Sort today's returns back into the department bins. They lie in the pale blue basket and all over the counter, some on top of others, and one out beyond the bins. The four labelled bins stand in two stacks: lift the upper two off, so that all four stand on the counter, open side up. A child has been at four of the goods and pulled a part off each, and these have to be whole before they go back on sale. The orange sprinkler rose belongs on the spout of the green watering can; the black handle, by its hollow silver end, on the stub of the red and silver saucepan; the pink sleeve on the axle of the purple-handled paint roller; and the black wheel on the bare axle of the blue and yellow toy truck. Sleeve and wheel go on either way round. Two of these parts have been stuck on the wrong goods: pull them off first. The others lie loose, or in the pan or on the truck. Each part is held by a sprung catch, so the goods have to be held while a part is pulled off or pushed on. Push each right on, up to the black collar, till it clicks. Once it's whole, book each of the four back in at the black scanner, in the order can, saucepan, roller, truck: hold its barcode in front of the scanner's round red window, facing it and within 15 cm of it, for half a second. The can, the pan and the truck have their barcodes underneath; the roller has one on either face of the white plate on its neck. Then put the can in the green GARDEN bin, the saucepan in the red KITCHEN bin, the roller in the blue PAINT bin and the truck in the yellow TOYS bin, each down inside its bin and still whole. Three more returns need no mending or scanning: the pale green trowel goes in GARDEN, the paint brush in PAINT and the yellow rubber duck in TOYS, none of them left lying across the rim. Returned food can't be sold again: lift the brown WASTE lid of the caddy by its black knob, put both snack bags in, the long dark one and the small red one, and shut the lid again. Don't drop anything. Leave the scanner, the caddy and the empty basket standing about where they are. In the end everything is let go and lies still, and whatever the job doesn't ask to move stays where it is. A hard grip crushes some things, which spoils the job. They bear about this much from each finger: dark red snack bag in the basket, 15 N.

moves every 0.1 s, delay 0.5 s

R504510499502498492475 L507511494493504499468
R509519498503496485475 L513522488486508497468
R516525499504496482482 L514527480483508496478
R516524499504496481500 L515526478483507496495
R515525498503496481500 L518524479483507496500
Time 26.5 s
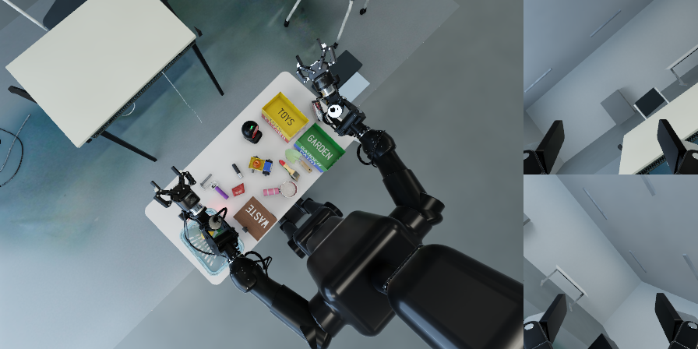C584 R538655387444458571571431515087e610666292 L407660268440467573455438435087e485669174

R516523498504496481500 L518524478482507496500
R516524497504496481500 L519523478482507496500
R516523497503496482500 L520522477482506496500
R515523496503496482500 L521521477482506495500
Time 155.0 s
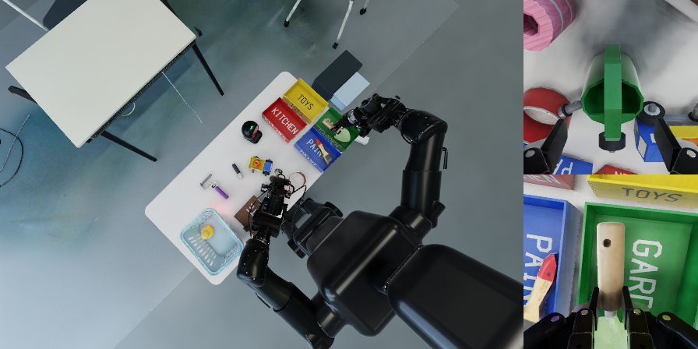C584 R597743337482598506559506581024e621630297 L518737256507597524596499473083e491637196

R500503498500499500516
R501502499500500500514
R501501499
R501501499
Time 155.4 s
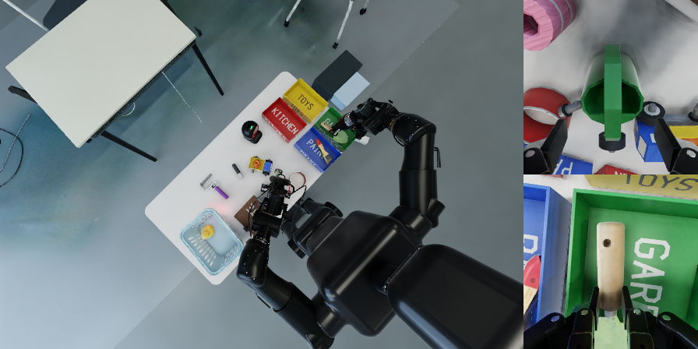C584 R598751337483598506559505581024e620637298 L518737256507597524596499473083e491637196

hold
hold
R502488500
R503476500
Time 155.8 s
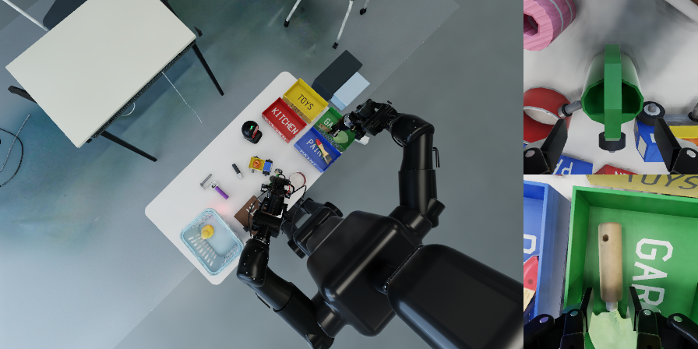C584 R597752336482598506558505581039e620638298 L518737256507597524596499473083e491637196

R503468502
R502466502
R501479502
R499491503e508496499
Re505501500
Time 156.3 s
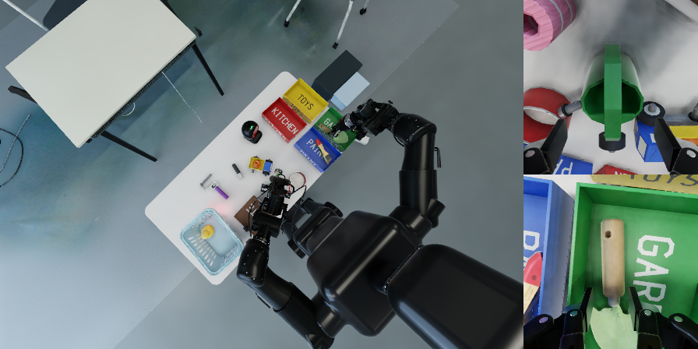C584 R598749335483598505558506581039e621636298 L518737256507597524596499473083e491637196

hold
R502501499
R502501499
hold
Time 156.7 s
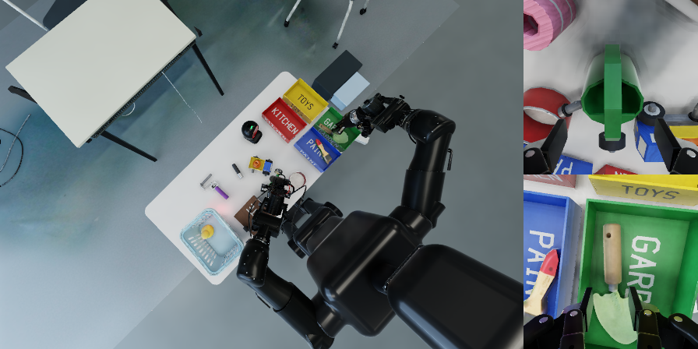C584 R598740336482598506558506581039e625628297 L518737256507597524596499473083e491637196

hold
hold
R489500491499494501540 L494493490503500499500
R477499481499489503540 L489486479505501499500
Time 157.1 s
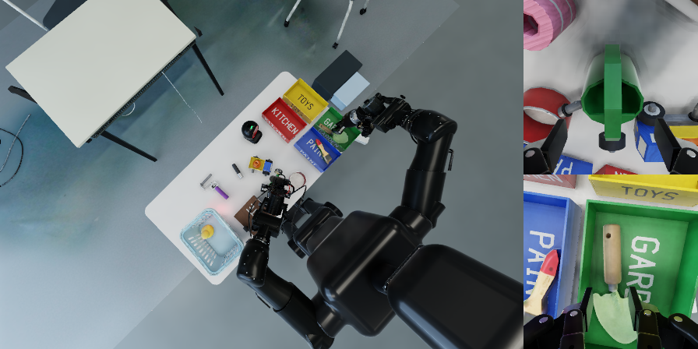C584 R598739336482598506558506581039e626628297 L518737256507597524596499473083e491637196

R469498477499487504536 L483482475505500499500
R468497477499487504518 L482481476506499499500
R468496476500486504507 L482481476507499499500
R470496477500487504500 L483483476506499499500
R470496477499487504500e498499500 L483483476506499499500
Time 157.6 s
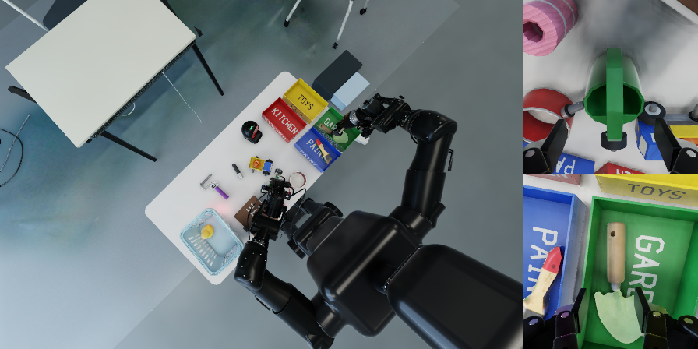C584 R597740333482598504554506584060e625628297 L518735253509596526596499472083e489635192

R469496476499487504500e497500500 L483482475506499499500
R472498476499488504500 L483482476506498499500
R473498475500487504500 L482481477507498500500
R470496475500486504500 L482481476507498500500
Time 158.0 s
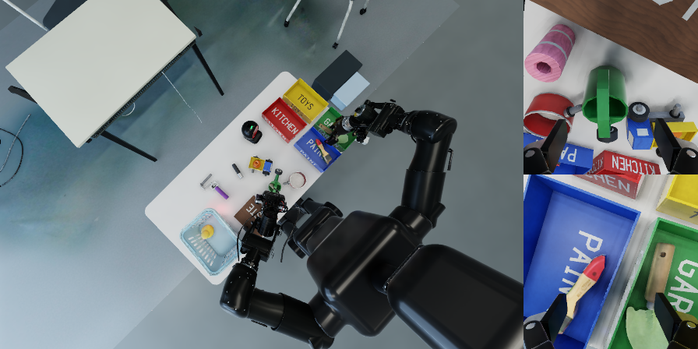C584 R586739324476597500538510592086e623626297 L512728243510593534596500472083e481629178

R471496475500487504500 L483482476506497500500
R470496475500487504500 L490489487504498500500
R470496474500486504500 L496495497
R471496475500486504500
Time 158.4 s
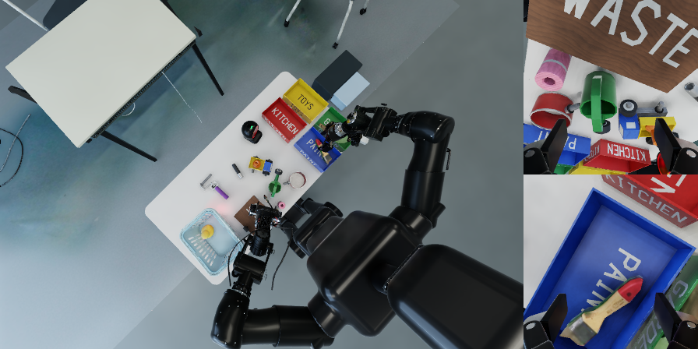C584 R576738314472596494520512597086e621626297 L506722233511590542596501472083e477625163

R472496474500487504500e490503500
R471496473501487505500e490504500
R473498473500487504500
R474498472500487504500
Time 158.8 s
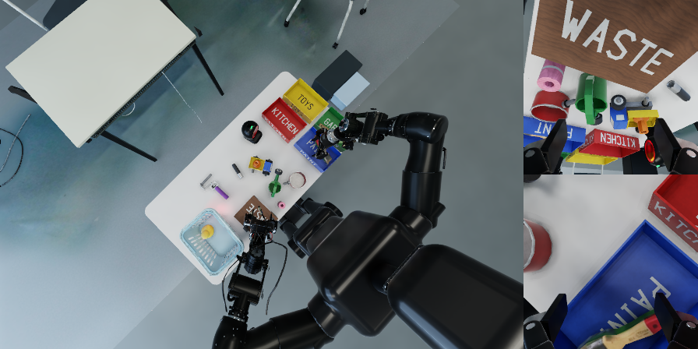C584 R565737305469594489502513599086e616625296 L501717226510587548597503475083e477622149

R472498472500487504500
R473498472501487504500
R472497472501486504500
R472497472501486504500
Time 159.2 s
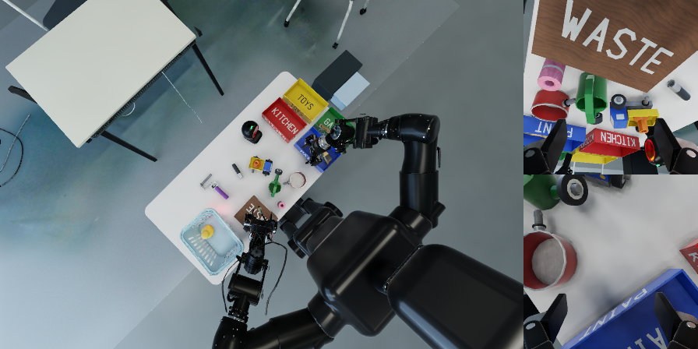C584 R554736295466592483483511598086e611626296 L501717226510587548597503475083e477622149

R472496473501487505500e483506496
R473497472501487505500e484507495
R474500471500488504500
R474500470500487504500
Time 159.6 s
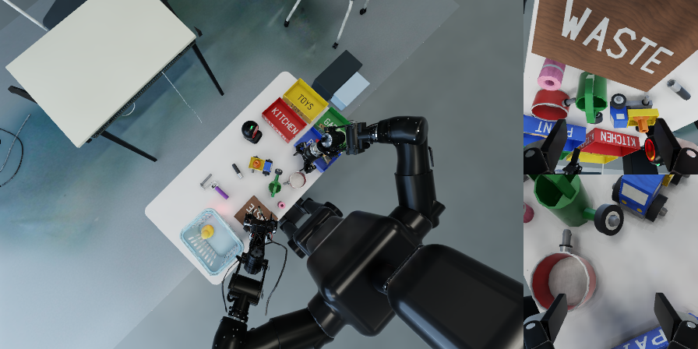C584 R544736284464591478466509594086e604627295 L501717226510587549597503474083e477622149

R484500480500492503500
R485502482501493503500
R483504481501492503500
R482503478500491503500
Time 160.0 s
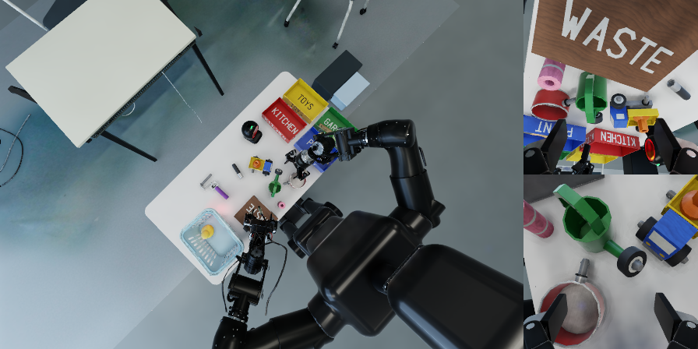C584 R534734274463589473449505586086e598629293 L501717226510587549597503474083e477622149

R486503481500493502500
R489502485500494502500
R492504488500496501500
R494506492
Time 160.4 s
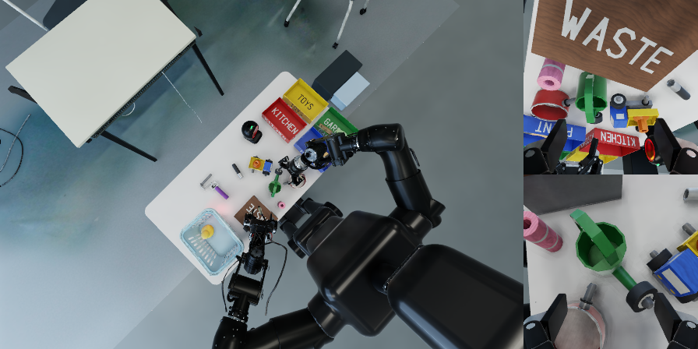C584 R527735266462587469439502579086e591631290 L501717226510587549597503475083e477622149

R495506493500498500500
R495505494
R495505493500498501500
R496505493
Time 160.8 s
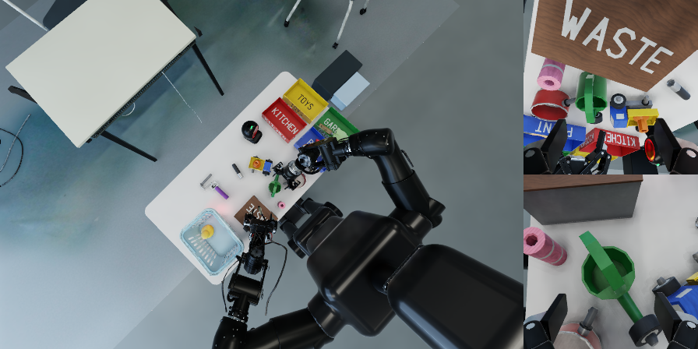C584 R522736260463586466432500574086e586634288 L501717226510587549597503475083e477622149

R496504494
R497502496
R498500498
hold
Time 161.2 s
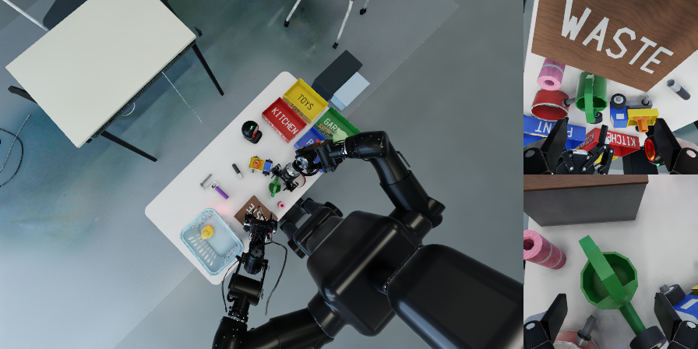C584 R520739259463586466431499572086e584636287 L501717226510587549597503475083e477622149

R498500499
R498500499
R499499498
R500499498
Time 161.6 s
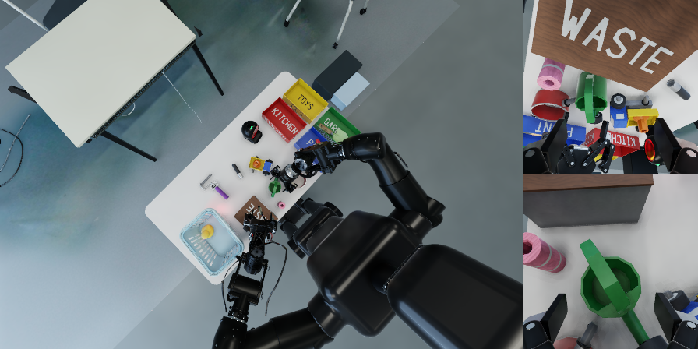C584 R519740257463586465430499572086e583637286 L501717226510587549597503475083e477622149

hold
hold
hold
R497505499500499501500
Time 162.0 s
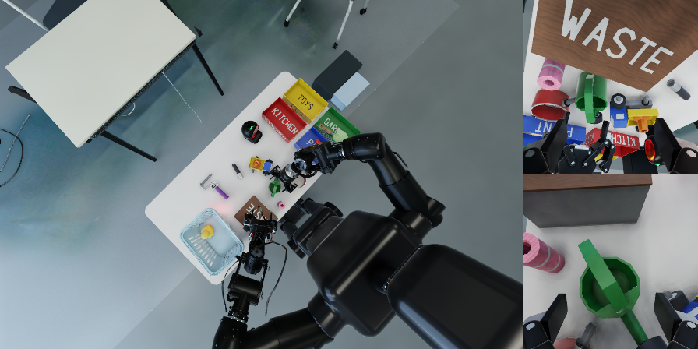C584 R519740257463586465430499572086e583638286 L501717226510587549597503475083e477622149

R495510497
R497515495500499499500
R498516494
R499514495
R501512496
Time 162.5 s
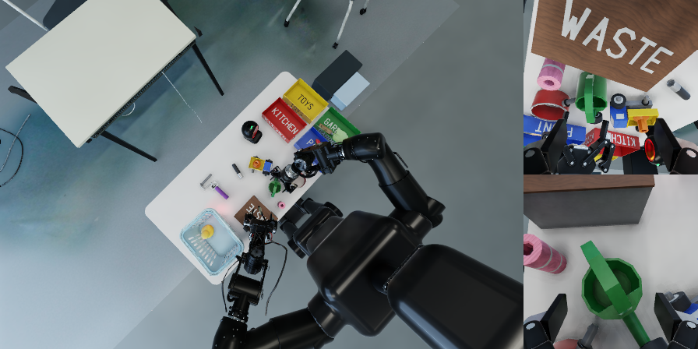C584 R519740257463586465430499571086e583638286 L501717226510587549597503475083e477622149

R501508498500500499460
R502504499500500500460e503506502
R502502500500500500460e503504503
R502502501500500499460
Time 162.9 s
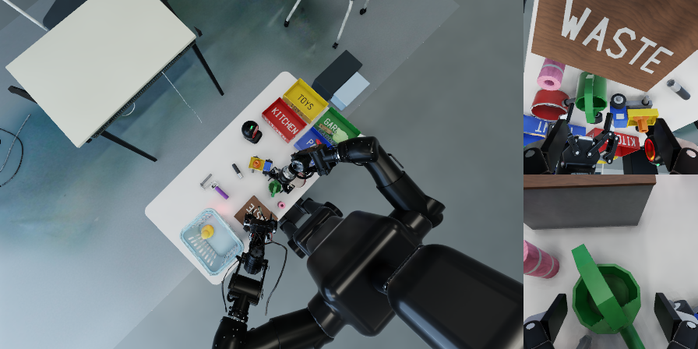C584 R517745256463586465429498571086e581642284 L501717226510587549597503475083e477622149

R502502501500500499460
R502502500500500499460
R502489500
R502477500
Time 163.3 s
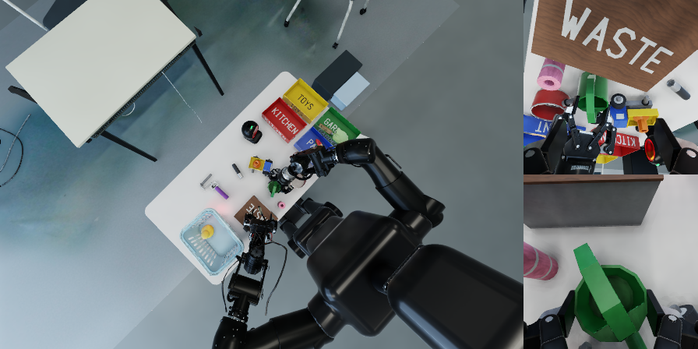C584 R516747255463586465429498570068e580644284 L501717226510587549597503475083e477622149

R498467502
R497465502
R497478502
R497490502e505497504
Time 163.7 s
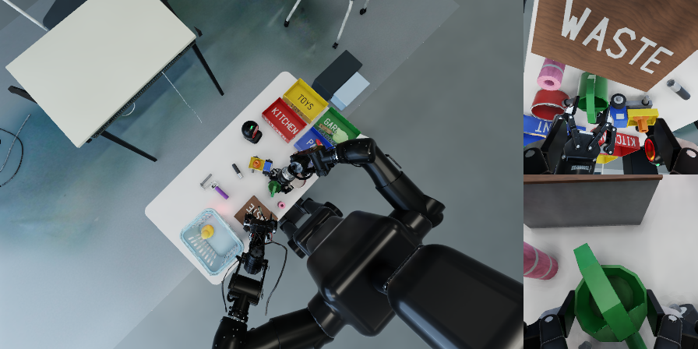C584 R517746255464586465429499570068e581644284 L501717226510587549597503475083e477622149

R499497501e504502503
hold
hold
hold
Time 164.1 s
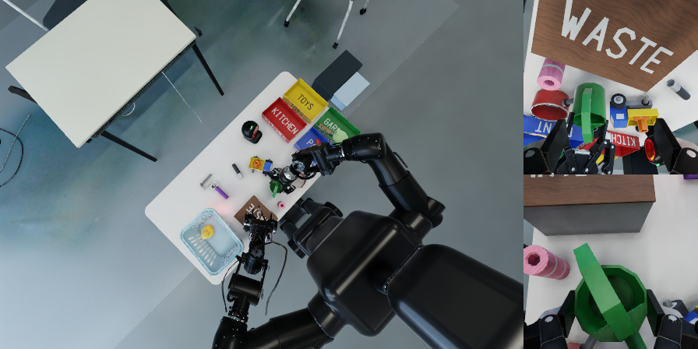C584 R517736255464587465429499570068e582636285 L501717226510587549597503475083e477622149

hold
R502494502503493502490
R506489505507486503490
R507486509509483504490
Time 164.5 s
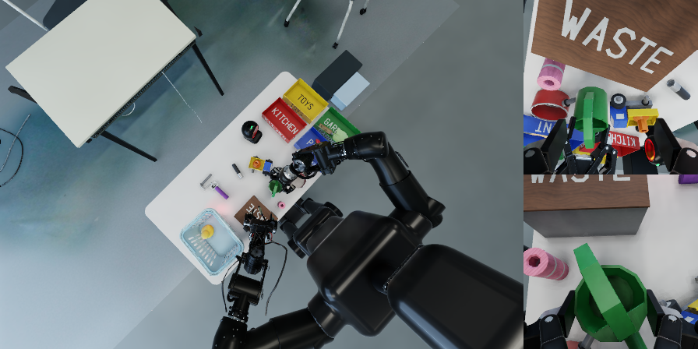C584 R517735255464586465429499570068e584635286 L501717226510587549597503475083e477622149

R508486509509483504490
R509488509509483503490
R510488509509483503490
R510490509509483503490
R511491509509482503490
R511492509508482503490
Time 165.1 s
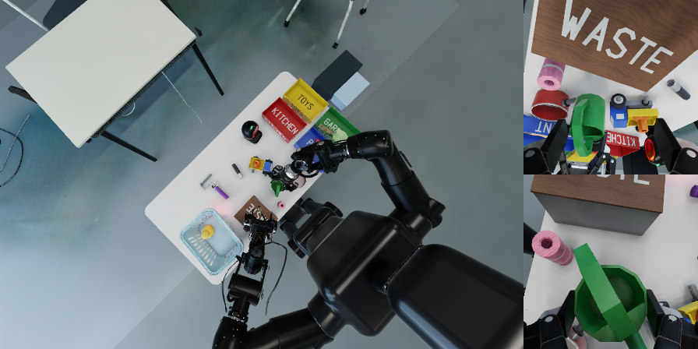C584 R520731257467588466417490554068e584631286 L501717226510587549597503475083e477622149

R512492509508483503490e499481492
R512493510508483503490e498480490
R511493509509482503490
R510494508509482503490
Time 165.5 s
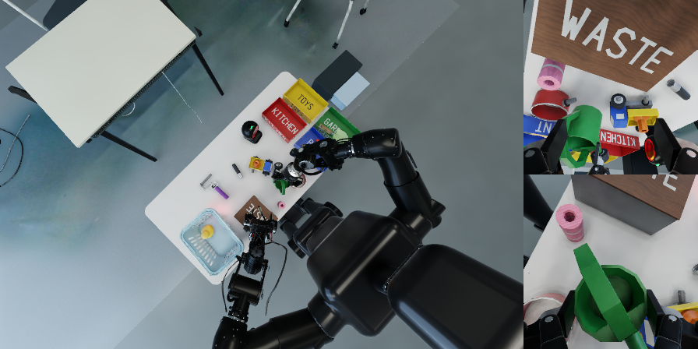C584 R524728260472591469406481530068e585625285 L501717226510587549597503475083e477622149

R511494508508482502490
R510493509508483502490 L508495511502507500485
R510493509508483503490 L516490522505514501485
R511494509508483503490e501486492 L520486528507517501489
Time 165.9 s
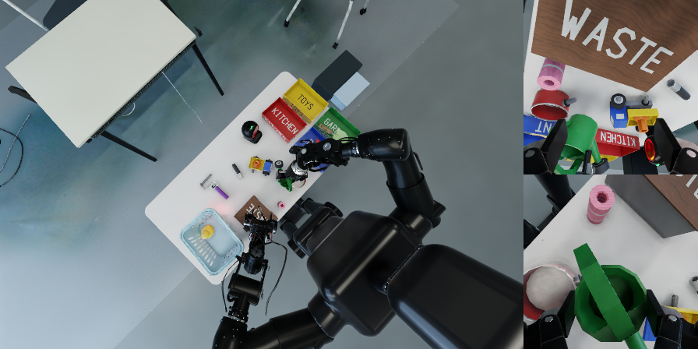C584 R530725264476593472403475502069e585618283 L501717226510587549597503475083e477622149

R511494509508483502490e501486492 L521487527506518501500
R511494509508482501490 L521487527506518501500
R510494508507482502490 L521487527506518501500
R511494510508482502490 L521487527506517502500
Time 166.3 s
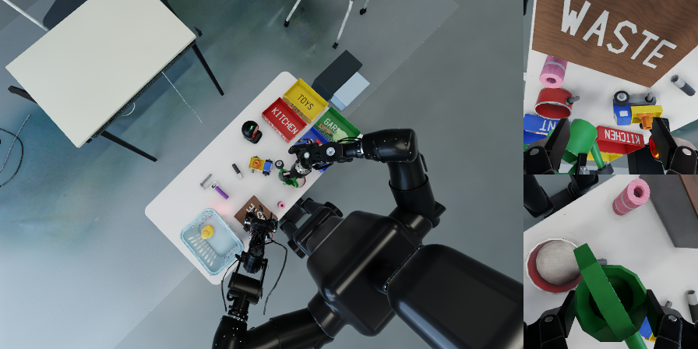C584 R535723267480595477407474474069e586614281 L503715229513586550595504469074e477622150

R510494509508482502490 L521487527506517502500
R510494508507483501490 L522487526506518501500
R510494509507483501490 L521487526506518501500
R510494509507482501490 L521487526506517502500
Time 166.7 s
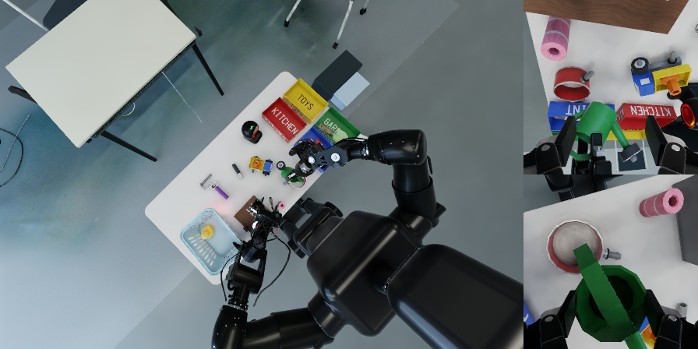C584 R539722270482597483418476448069e587609279 L510710239525581553584509446068e478621158

R511493509507482501490 L522487526506517502500
R510494509507483501490 L522487525506517502500
R509494508506485501490 L520488523506516502500
R506496505504490501490 L514493515504511501500
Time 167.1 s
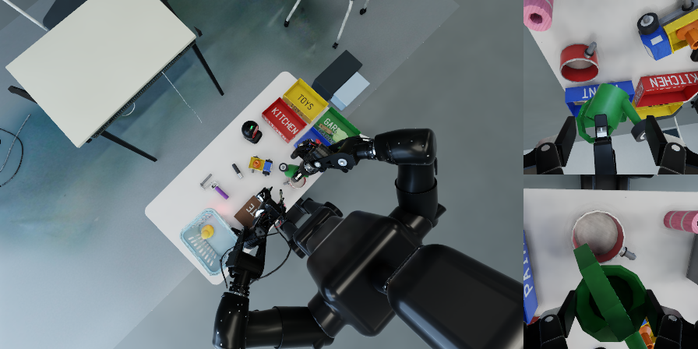C584 R544720274484598489435481426069e590606278 L518704250536577552568516428068e479621167

R504496505504492501490 L512495512503508501500
R504496505504492501490 L511495511503508501500
R504496504503493500490 L512494511503508501500
R503497504502494500490 L509495509502506501500e510495513
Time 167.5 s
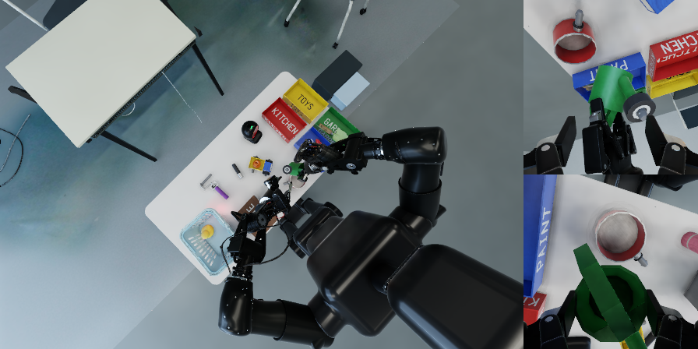C584 R548718278486599495457489410069e593603278 L526699260547574549549525416068e482621176

R502498504502495501490 L508496507502505500500e510494512
R502499503502497501490 L505498505501504501500
R503498503503495500490 L504500502
R504497505504492500490 L503500501
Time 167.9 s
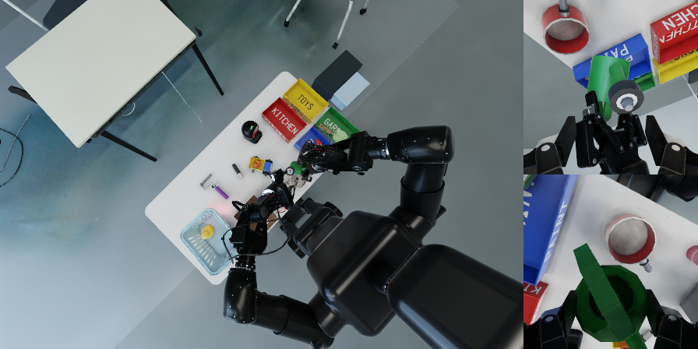C584 R550716279486599498469494405069e595602278 L530696265551572546538530412068e485622182

R505496505504491500490e508498503
R505496505503492500490
R501497502501495501490
Le504495503
